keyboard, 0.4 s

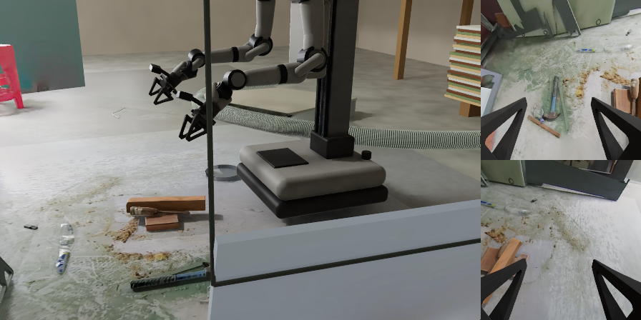R -358 445 1976, -74 65 -15, -36 -20 91, 89. L -170 450 1449, -64 66 -39, -34 21 92, 89. Base. Camera 882, 0 34 94, 100 0 0

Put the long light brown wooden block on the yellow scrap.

B 20 -2 0.0
